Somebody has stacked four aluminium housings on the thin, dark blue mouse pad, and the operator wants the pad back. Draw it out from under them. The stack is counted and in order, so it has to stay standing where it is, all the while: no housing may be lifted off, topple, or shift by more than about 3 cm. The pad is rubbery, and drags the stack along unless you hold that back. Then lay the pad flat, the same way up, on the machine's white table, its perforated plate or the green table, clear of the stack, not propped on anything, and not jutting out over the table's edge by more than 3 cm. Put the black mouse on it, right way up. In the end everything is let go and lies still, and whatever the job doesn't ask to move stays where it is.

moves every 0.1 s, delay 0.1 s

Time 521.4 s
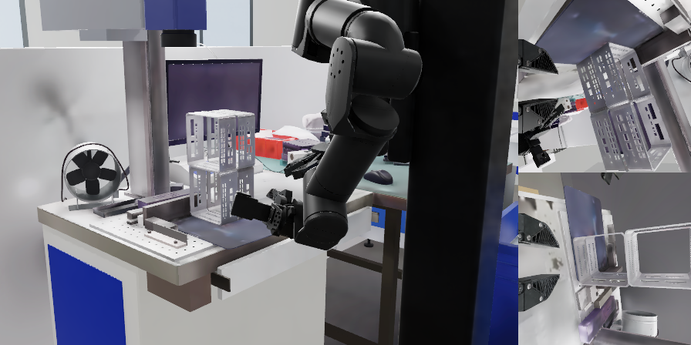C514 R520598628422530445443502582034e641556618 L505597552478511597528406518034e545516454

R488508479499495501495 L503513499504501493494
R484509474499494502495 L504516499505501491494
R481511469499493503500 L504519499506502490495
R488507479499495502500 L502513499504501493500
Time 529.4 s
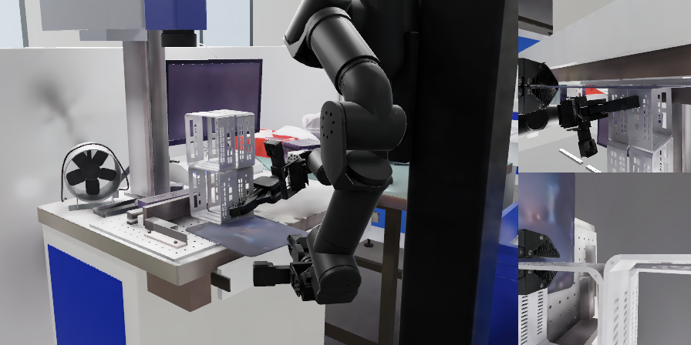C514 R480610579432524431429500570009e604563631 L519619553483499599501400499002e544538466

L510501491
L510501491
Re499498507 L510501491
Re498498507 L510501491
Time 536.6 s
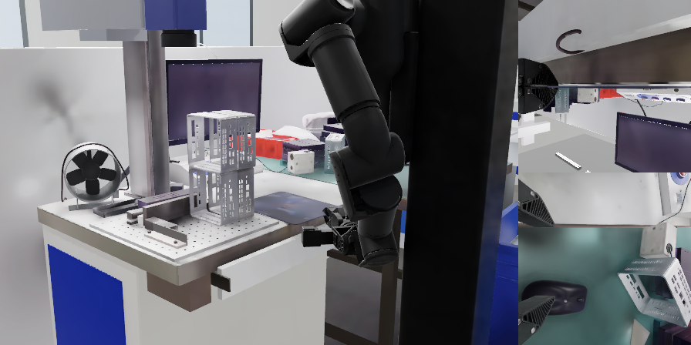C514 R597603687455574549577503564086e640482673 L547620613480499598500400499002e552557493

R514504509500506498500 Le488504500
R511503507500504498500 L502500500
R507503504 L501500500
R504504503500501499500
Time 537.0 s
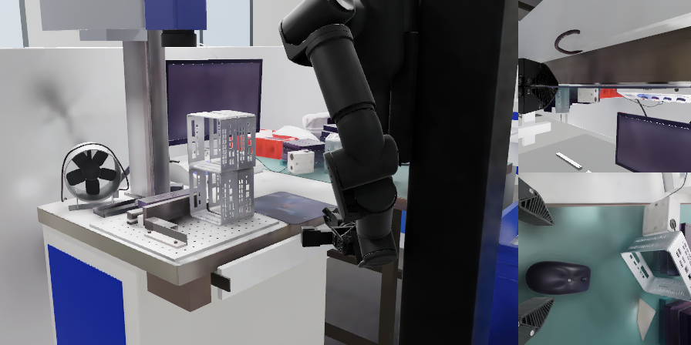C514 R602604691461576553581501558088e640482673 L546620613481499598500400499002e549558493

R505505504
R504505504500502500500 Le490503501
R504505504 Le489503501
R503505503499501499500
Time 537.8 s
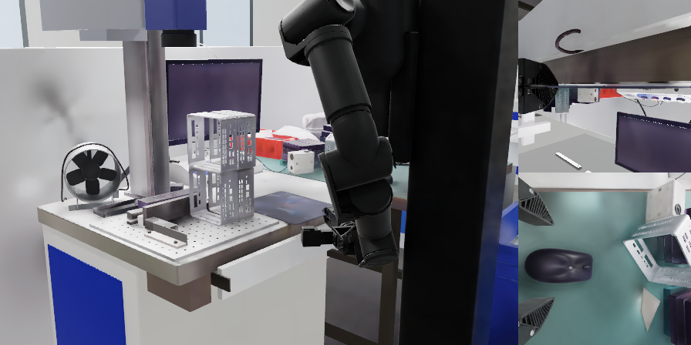C514 R606607694465577554583500555088e641483672 L546620613480499598500400499002e547559493

hold
hold
hold
R499505503 L500500499500499500514
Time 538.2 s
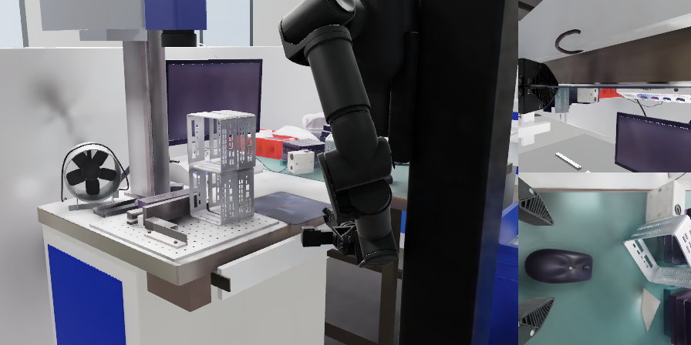C514 R606607694465577554583500555088e641483672 L546620613480499598500400499002e547559493

R498508506 L500500499500499500509
R495512510 L502500489500500500506
R494515513 L503500478
R493516515501501500495 L503502470
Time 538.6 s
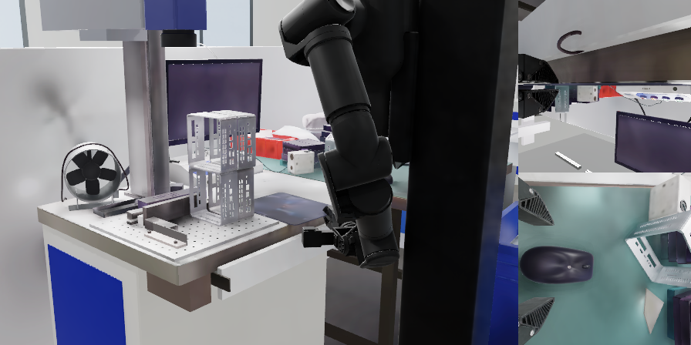C514 R605612696465577553583500555088e643486672 L547620610480499598500400499010e547558492

R494516516501501500495 L502501470
R495512513500500501495 L500501483499499500490
R496509510 L499501495499499500490
R497504505501500500460 L494499505500499500495e493503502
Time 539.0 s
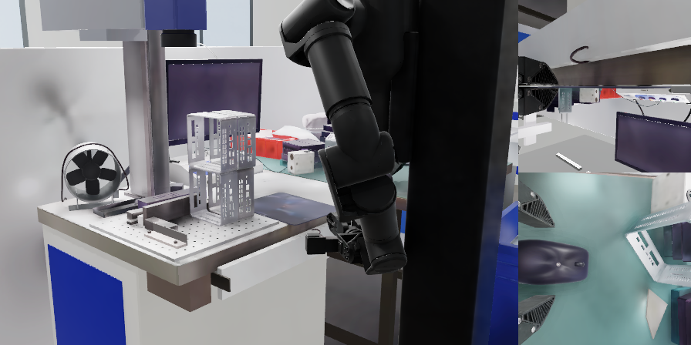C514 R603618701465577553583500555084e646490670 L548621601480500598500400500003e546556487

R498501502501500500460 L490499508e490505503
R499500500500500500460 L488498512
R500500500500500500460 L486498513
R501500500500500500460 L489498510
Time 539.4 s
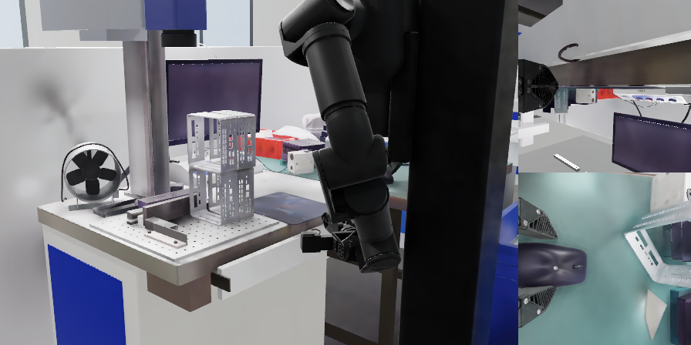C514 R602618702465577554584500555058e647491669 L544621604479500598500400500000e544557488

R501500500500500500460 L491499506
R499494499 L495499493
R498488498 L497498484
R498489499 L499500484
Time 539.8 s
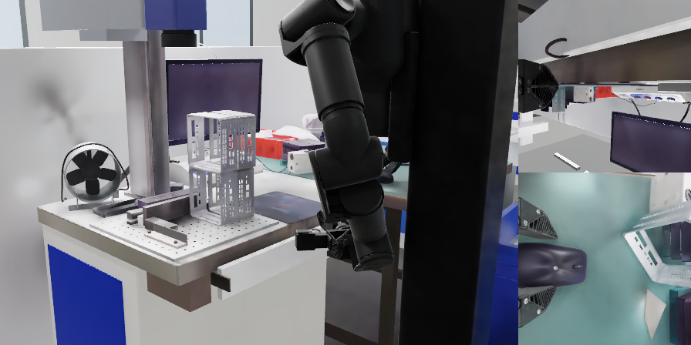C514 R602617702465577554584500555058e646490670 L542620605480500598500400500000e542557488

R499490499 L500499487
R499489499 L499498489
R499489499 L499500489
R499491499 L499500491
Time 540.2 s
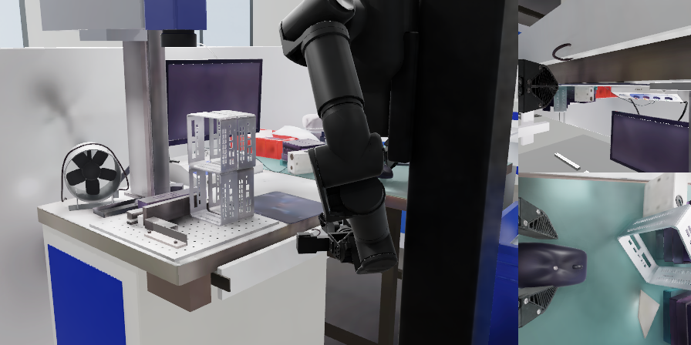C514 R601613702465577554583500555058e643486671 L542620600480500598500400500000e542555484

R499492499 L499499492
R499492500 L499499493
R499492500 L498499492
R499494500 L498499493
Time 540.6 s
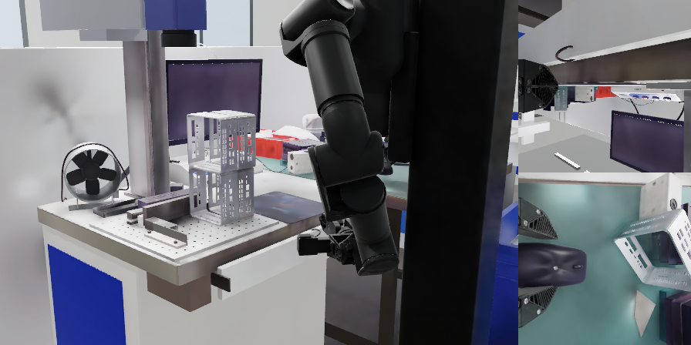C514 R601610701465577554583500555058e641483672 L543620597480500598500400500000e541554483

R500497500 L499500496
hold
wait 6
R492500494500499500490
R484500488500497500490
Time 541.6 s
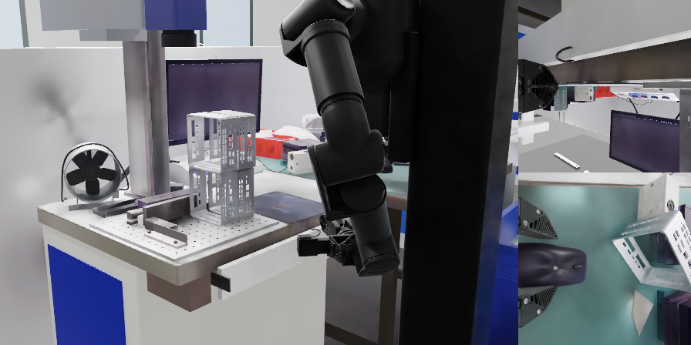C514 R600608701465577554583499555058e640482673 L542620595479500598500400500000e541554482

R475500480499496501490
R473500477499496500490
R470500475499495500490
R480500484500497501490
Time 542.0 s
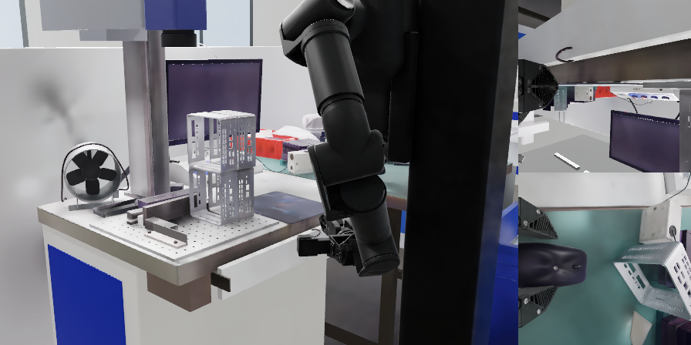C514 R591608694462577552580499560058e641484672 L542620595479500598500400500000e541554482

R480501484500497501490
R476502479499496500490
R469499475499495501490
R478499483500496501490
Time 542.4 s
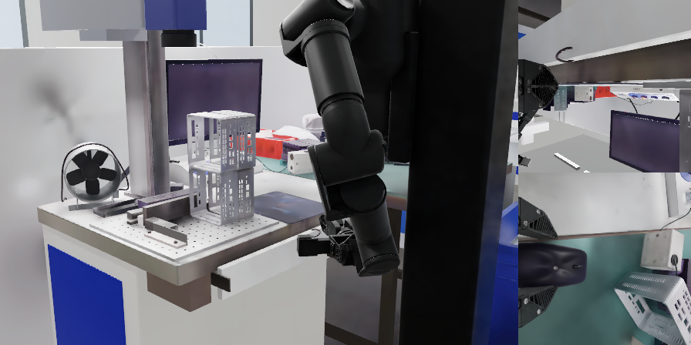C514 R582608686459577549577499564058e643488671 L542620595479500598500400500000e541554482

R479500483500497501490
R475500480500496500490
R469499476499495501490
R477498485500497501490
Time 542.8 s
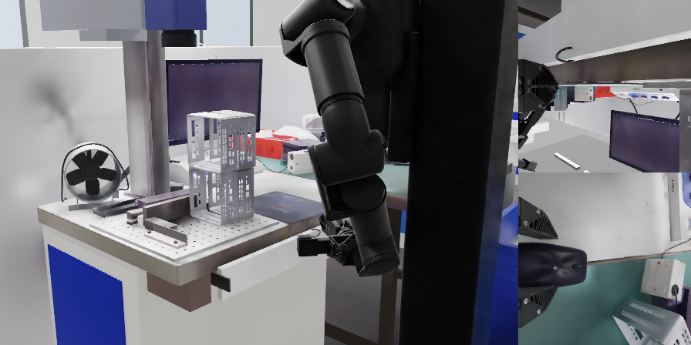C514 R573608678457577547572499569058e647494669 L542620595479500598500400500000e541554482

R477497485500497502490
R472498481500496501490
R468498478500496501490
R475496486500497502490
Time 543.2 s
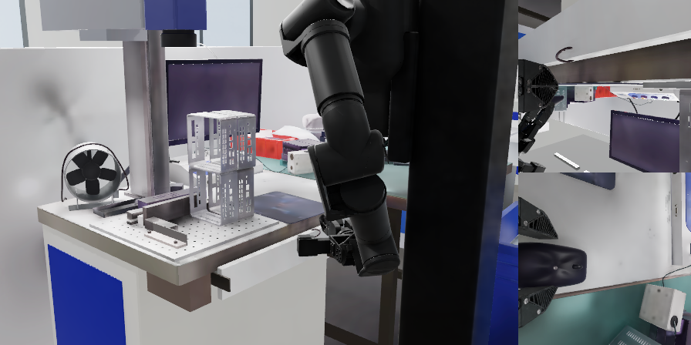C514 R564609669454578544568499573058e652503664 L542620595479500598500400500000e541554482

R476496486500497502490
R472498482501496501490
R467497478500496502490
R476497485500497502490
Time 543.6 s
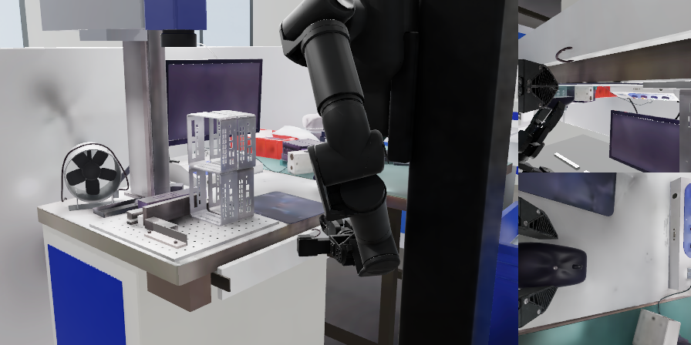C514 R554608662452577541564499577058e655515658 L542620595479500598500400500000e541554482

R477497485500497501490
R474498480500496500490
R467497476499495501490
R476497485500496502490
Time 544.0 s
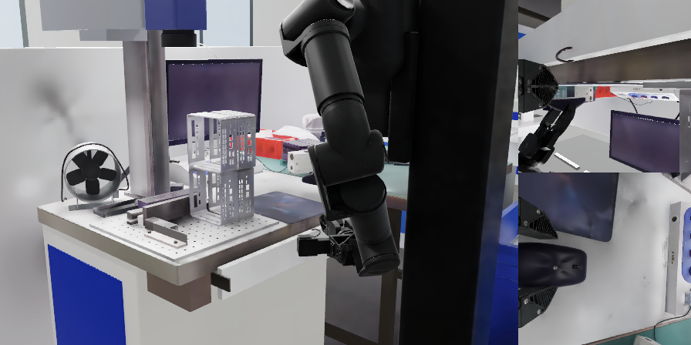C514 R544608654449577538559499580058e652527652 L542620595479500598500400500000e541554482

R476497485500497502490
R474500480500496500490e484531485
R469499476500495501490
R478498486500497501490
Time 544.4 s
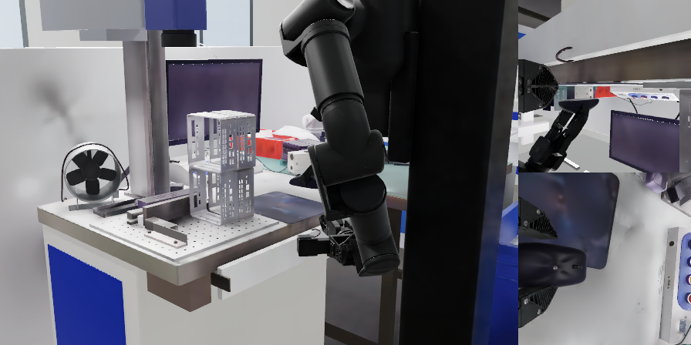C514 R535608646447577535554499584058e647538648 L542620595479500598500400500000e541554482

R478501485500497500490
R474504482500496500490
R474503480499496501490
R478506485
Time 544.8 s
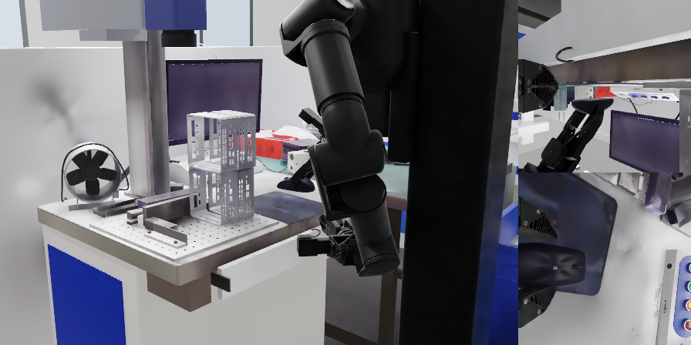C514 R525609639445577532550500587058e639547644 L542620595479500598500400500000e541554482

R481509487501498500490
R485509487
R491505492
R494506495
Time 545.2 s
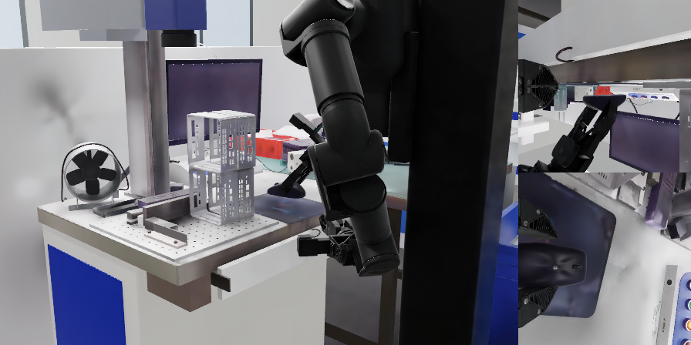C514 R519612634444577531548499588058e633553640 L542620595479500598500400500000e541554482

R495509497
R495509496
R495507496
R495506496
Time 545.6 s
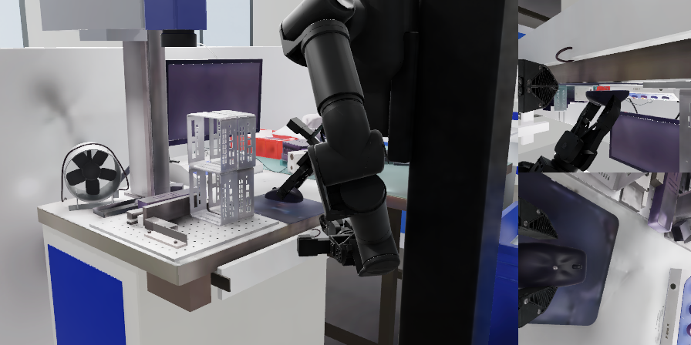C514 R517615633444577531548499588058e631555639 L542620595479500598500400500000e541554482

R497504497
R497504498
R496505498
R497505497e500504493
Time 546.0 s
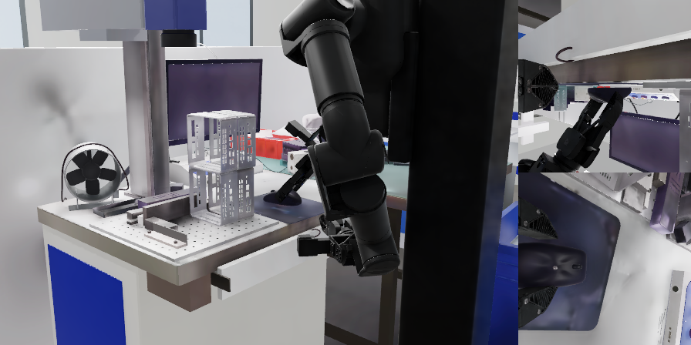C514 R516617632444577531548499588058e630556638 L542620595479500598500400500000e541554482

R498503498e501502494
R500502498
hold
hold
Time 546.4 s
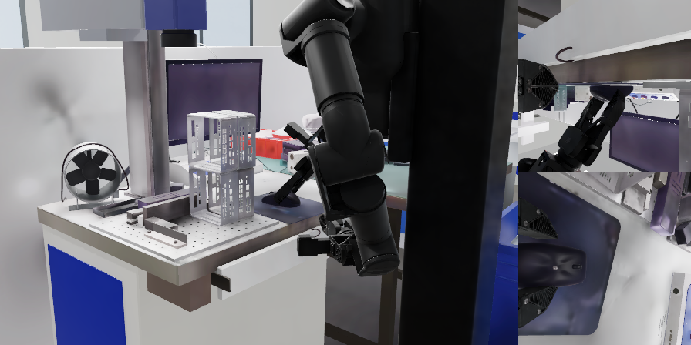C514 R515617631444577531548499588058e629556637 L542620595479500598500400500000e541554482

R500501500499500500526 L500500500500500500520
R500501500499500500526 L500500500500500500520
R501501500500500500523 L500500500500500500516
R501501499500500500510 L500500500500500500506
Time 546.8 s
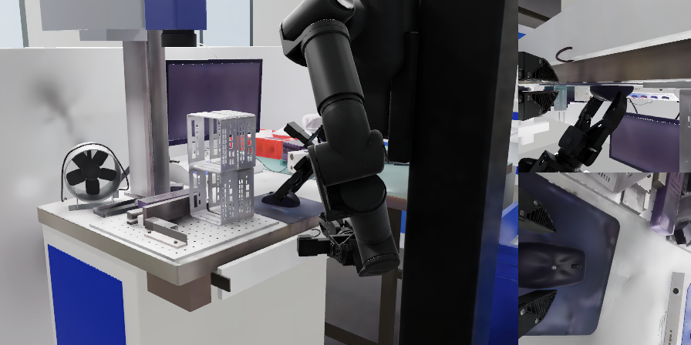C514 R515617632444577531548500588076e629556636 L542620595479500598500400500016e541554482

hold
hold
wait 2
R501497499
R503494499
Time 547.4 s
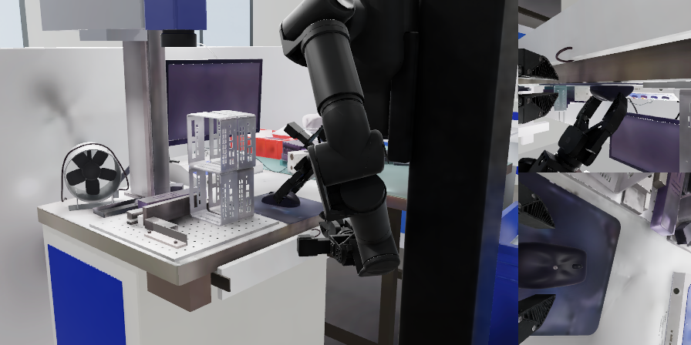C514 R515617631444577531548500588082e630556636 L542620595479500598500400500019e541554482

R505487498
R507482498
R508474497
R509469497
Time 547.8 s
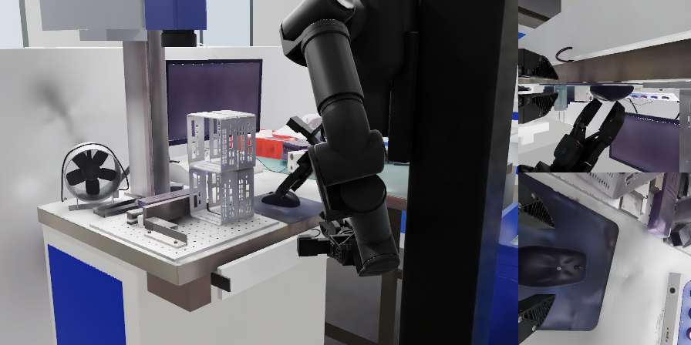C514 R517612630444577530548500588082e631555637 L542620595479500598500400500019e541554482

R507469498500500501505
R505473499501500501505
R504478500
R503482499
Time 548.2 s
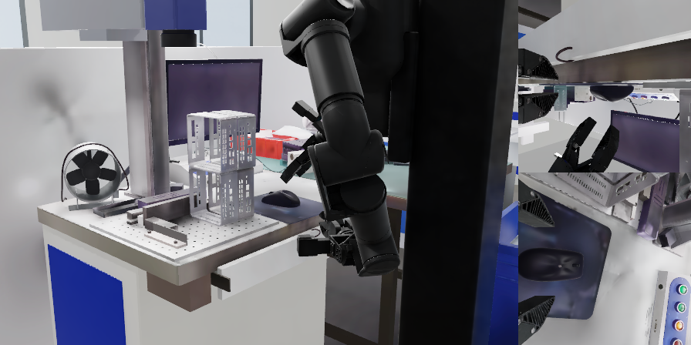C514 R520601628444577531548500588086e633554638 L542620595479500598500400500019e541554482

R502486501e501502494
R501488502e501503493
R502490500
R501491500
